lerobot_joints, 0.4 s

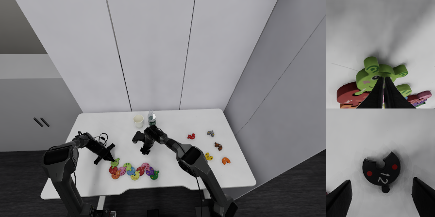R joints 44 135 -112 4 61 -25, 364 58 45, 9 20 -98, 91 -41 0, 68. L joints 13 117 -65 -31 65 -9, 303 268 27, -19 -51 -84, 67 -69 27, 0. Camera -81 -15 880, 69 -4 -72, -5 -100 1
{"right_j1.pos": 43.9, "right_j2.pos": 135.4, "right_j3.pos": -111.5, "right_j4.pos": 3.8, "right_j5.pos": 61.3, "right_j6.pos": -25.3, "right_grip.pos": 68, "left_j1.pos": 12.9, "left_j2.pos": 117.3, "left_j3.pos": -64.9, "left_j4.pos": -31.1, "left_j5.pos": 65.0, "left_j6.pos": -9.1, "left_grip.pos": 0}

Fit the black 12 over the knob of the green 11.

{"right_j1.pos": 44.4, "right_j2.pos": 137.4, "right_j3.pos": -114.0, "right_j4.pos": 3.8, "right_j5.pos": 61.3, "right_j6.pos": -25.2, "right_grip.pos": 63, "left_j1.pos": 12.7, "left_j2.pos": 117.5, "left_j3.pos": -64.4, "left_j4.pos": -30.4, "left_j5.pos": 64.1, "left_j6.pos": -9.2, "left_grip.pos": 0}
